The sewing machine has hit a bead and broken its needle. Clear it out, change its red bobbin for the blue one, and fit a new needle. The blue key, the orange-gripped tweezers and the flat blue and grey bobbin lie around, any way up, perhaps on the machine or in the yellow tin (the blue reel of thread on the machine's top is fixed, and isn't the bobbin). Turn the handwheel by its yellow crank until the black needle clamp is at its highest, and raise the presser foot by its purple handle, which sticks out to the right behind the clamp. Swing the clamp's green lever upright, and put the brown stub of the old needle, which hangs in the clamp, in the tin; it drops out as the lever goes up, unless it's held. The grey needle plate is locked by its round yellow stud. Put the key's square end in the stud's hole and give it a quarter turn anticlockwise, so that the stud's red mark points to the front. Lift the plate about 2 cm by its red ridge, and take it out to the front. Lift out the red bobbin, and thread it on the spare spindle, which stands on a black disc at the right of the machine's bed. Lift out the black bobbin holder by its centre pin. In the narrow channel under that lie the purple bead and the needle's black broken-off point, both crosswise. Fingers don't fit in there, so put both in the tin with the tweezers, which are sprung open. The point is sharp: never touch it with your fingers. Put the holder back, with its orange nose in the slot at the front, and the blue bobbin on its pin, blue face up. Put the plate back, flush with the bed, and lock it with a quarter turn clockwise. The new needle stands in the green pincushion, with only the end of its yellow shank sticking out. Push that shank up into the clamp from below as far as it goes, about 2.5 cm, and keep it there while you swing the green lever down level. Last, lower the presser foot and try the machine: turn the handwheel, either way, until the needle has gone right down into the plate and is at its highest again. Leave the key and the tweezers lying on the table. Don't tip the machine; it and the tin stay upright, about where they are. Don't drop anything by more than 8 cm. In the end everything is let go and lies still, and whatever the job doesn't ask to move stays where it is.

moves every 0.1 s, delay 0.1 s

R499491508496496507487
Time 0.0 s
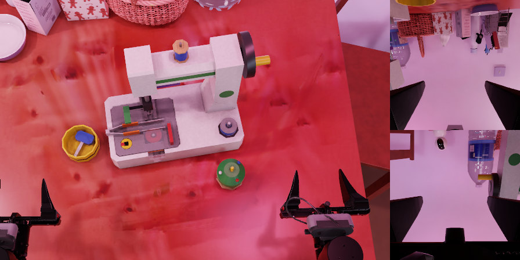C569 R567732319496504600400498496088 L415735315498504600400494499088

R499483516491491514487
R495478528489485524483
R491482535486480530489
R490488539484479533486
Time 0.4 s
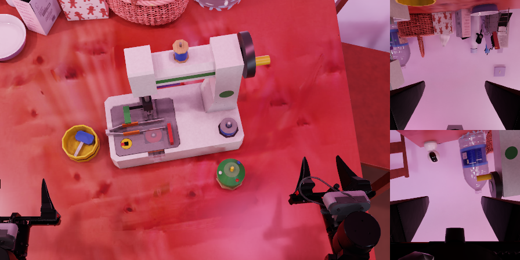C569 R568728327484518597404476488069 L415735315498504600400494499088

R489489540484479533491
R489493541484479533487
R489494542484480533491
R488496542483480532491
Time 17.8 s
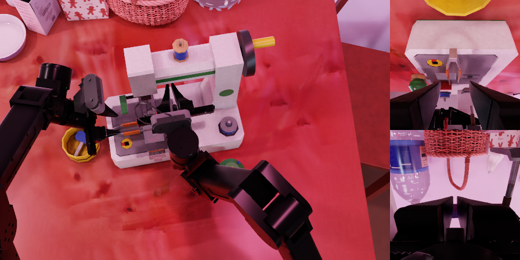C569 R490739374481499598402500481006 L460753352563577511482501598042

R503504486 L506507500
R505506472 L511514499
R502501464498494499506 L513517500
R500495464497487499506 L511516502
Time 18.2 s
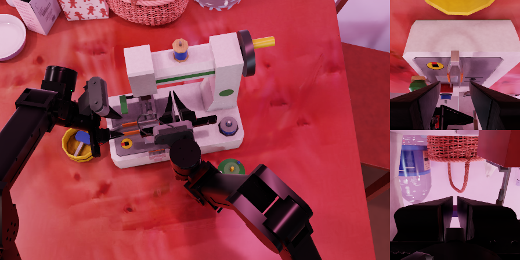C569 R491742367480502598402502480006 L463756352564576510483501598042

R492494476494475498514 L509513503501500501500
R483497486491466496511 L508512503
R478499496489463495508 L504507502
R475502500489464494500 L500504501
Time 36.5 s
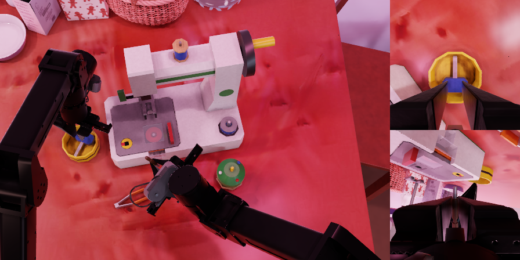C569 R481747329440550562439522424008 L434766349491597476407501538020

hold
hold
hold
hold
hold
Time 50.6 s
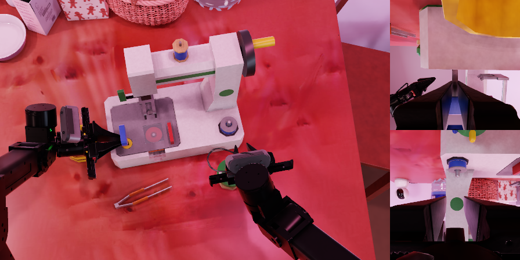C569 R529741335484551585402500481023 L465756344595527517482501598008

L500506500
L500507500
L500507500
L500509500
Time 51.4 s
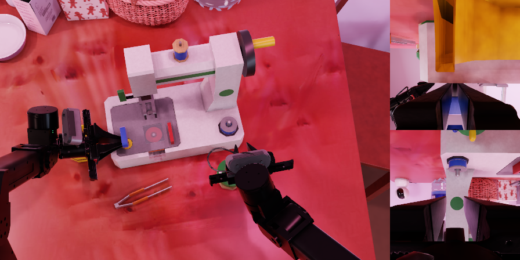C569 R529740335484551585402500481023 L465759344595527517482501598008

L500501500499492500493
L500500500499485500493
L501498501499481499493
L500499501498480498493
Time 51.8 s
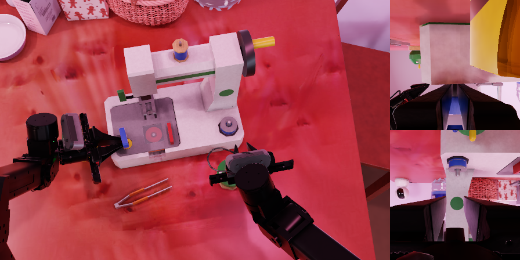C569 R529740335484551585402500481023 L465759344591528530469499595008

L500499501499480498493
L500499501499480498493
L500499501499480499493
L500499501499480499493
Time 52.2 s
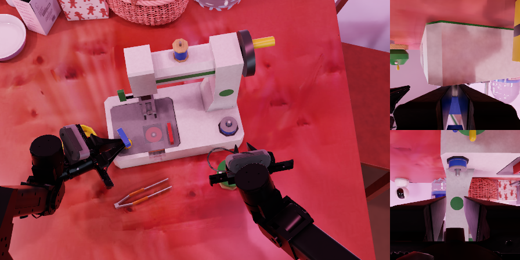C569 R529740335484551585402500481023 L465759345580528553445500584008

L500499501499480499493
L500499501500481499493
L500499500500480499493
L500499500500480499493
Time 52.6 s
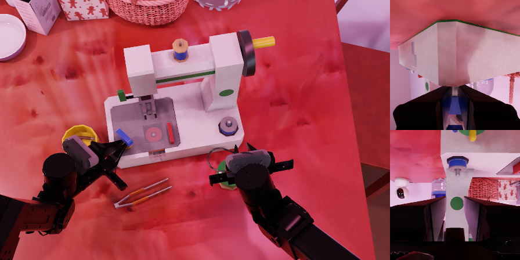C569 R529740335484551585402500481023 L465759345564528572425500567008

L499499501500480499493
L499499500500480499493
L499499500500480499493
L498499500500480499493
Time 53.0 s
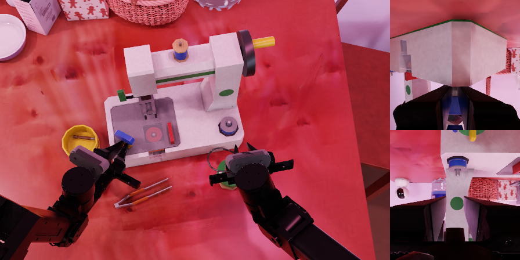C569 R529740335484551585402500481023 L464759345543529586411499545008

L498499500500480499493
L499500500500480499493
L499500500500480499493
L498500500500480499493
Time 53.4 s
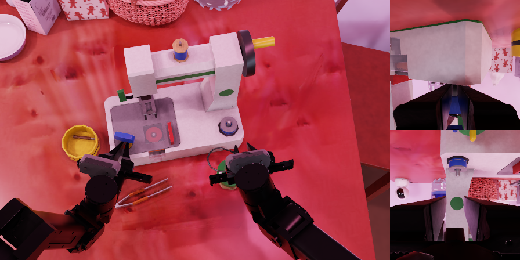C569 R529740335484551585402500481023 L464759345519528594402499520008

L498500500501479499493
L498500500501479500493
L498499500500479500493
L498499500500480499493
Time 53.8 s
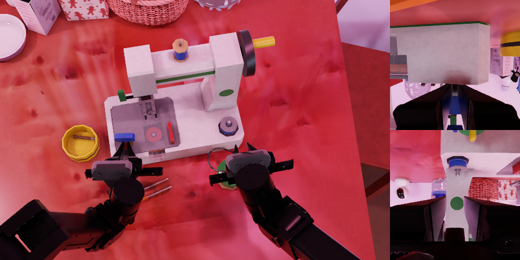C569 R529740335484551585402500481023 L464759345494528596400499494008

L498500500500480499493
L498500500501479499493
L498500499501480499493
L498500499501482499493
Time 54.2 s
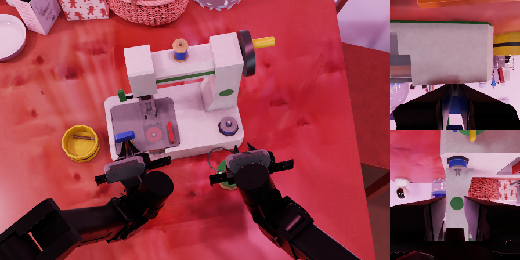C569 R529740335484551585402500481023 L464759345469528591405498469008

L498500499501489499493
L498500499501495499492
hold
hold
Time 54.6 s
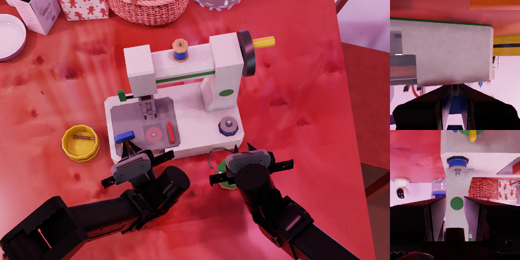C569 R529740335484551585402500481023 L464759345459528587409499458008

hold
L499499501501499501518
L499499500501499501518
L499499500500499501514
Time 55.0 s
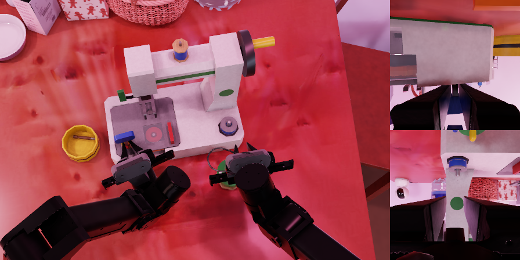C569 R529740335484551585402500481023 L464759345459528587410500457018

hold
L498501500
L498501500
hold
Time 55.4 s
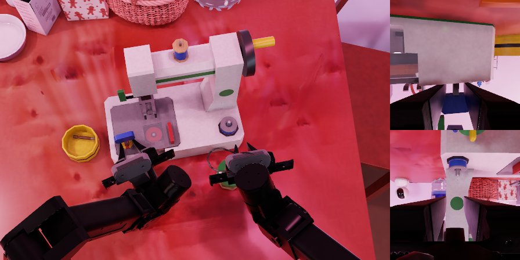C569 R529740335484551585402500481023 L464759345459528587410500457026

L503497490
L507494481
L507490473499502501500
L501488471498503500500
L486483469494509500511
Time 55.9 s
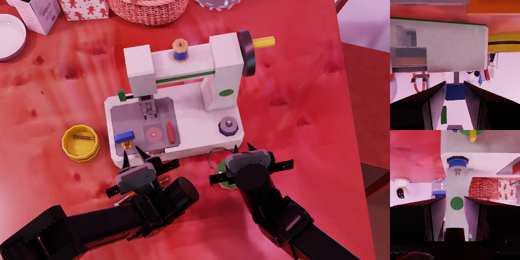C569 R529740335484551585402500481023 L467757338460529587409500459026

L473479467490514500511
R486494500 L467477472488517499511
R471488501 L466478475488519500506
R456499503 L464480477487520501506
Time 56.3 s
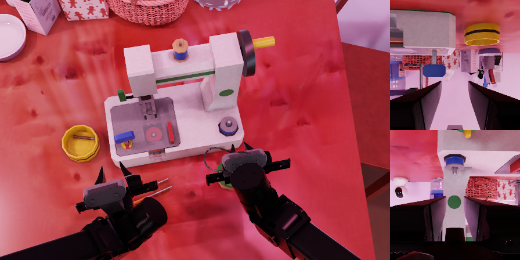C569 R526739336484551585402501481023 L456747326476539589403500474040

R449513505 L463481477487520502500
R447524508 L467486479487519503500
R448524512 L471490482488518503500
R454526517501502502500 L480495486490515503500
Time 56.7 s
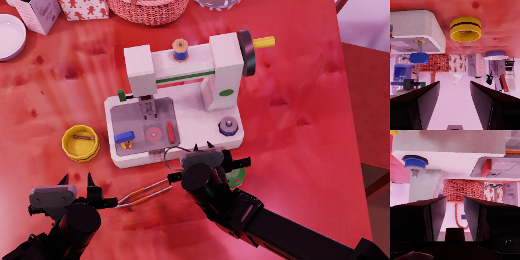C569 R506744338484552584402502480023 L442738318496551586400501495044

R459527521 L487496489492513502500
R473522521 L495497494496508501500
R483517519 L501498497499505500500
R493508512 L503498499
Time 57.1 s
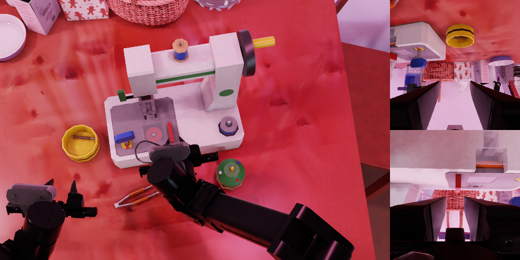C569 R492754345485551584402501481023 L437737315505558581400500506044

R497504504 L502498499
R498502500 L502498499
R498503499 L502498499
R499503499 L501498500
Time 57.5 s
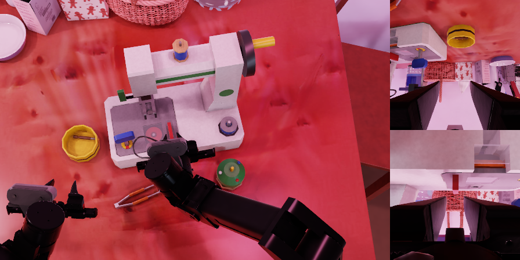C569 R491755347485551585402501482023 L437737315505558581400500507044

R499503499 L501498500
R499503499 L501498500
R499503499 L502498500
R499503499 L502498500
R499503499 L502498500
R499503499 L502498500
R499503499 L502498500
R499503499 L501498500
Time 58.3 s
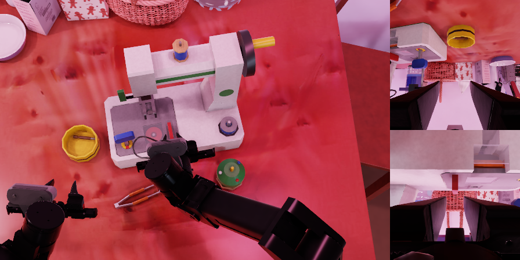C569 R491755347485551585402501482023 L437737315505558581400500507044

R499502500 L501498500
hold
hold
hold
